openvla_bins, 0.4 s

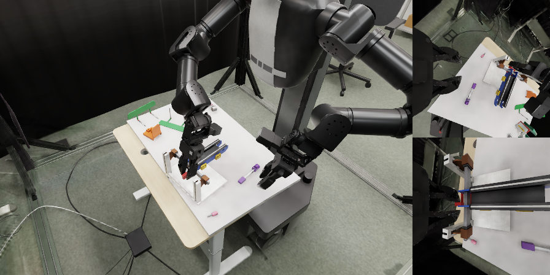R -83 153 1076, -21 82 53, 68 51 -52, 24. L 197 157 970, -40 54 74, 36 -65 67, 38. Camera 964, 0 -72 -70

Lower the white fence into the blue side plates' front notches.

132 107 117 128 129 128 68 128 128 128 128 128 128 107
